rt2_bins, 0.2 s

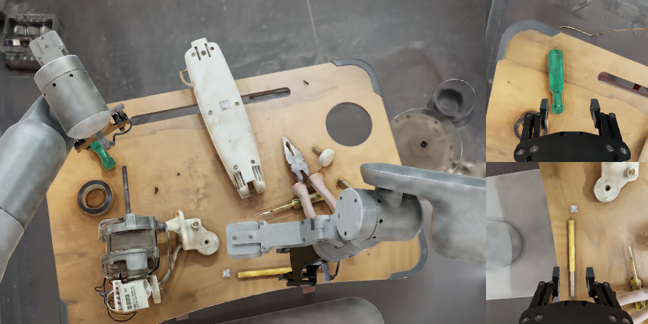R 251 -41 76, -2 36 -93, 99 -13 -7, 33. L 508 205 70, 18 6 -98, 36 -93 1, 53. Camera 145 47 991, 28 -6 -96, -19 -98 0

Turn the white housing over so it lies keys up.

0 139 121 134 146 143 115 57 119 106 133 129 120 122 0
